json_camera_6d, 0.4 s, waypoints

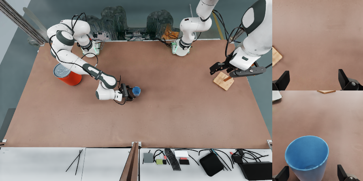R -18 24 1039, 81 -2 59, 26 91 -33, 89. L 478 -103 625, 9 32 94, -99 11 6, 89. Camera 1067, -2 -34 -94
{"right": {"position": [-0.018, 0.024, 1.039], "rotation": [0.524, -0.416, -0.743, 0.261, 0.909, -0.325], "gripper": 0.089}, "left": {"position": [0.478, -0.103, 0.625], "rotation": [0.088, 0.941, -0.328, -0.992, 0.112, 0.055], "gripper": 0.089}}

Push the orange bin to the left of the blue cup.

{"right": {"position": [-0.188, 0.009, 1.010], "rotation": [0.561, -0.407, -0.721, 0.244, 0.913, -0.326], "gripper": 0.089}, "left": {"position": [0.478, -0.103, 0.625], "rotation": [0.090, 0.941, -0.326, -0.993, 0.109, 0.042], "gripper": 0.089}}
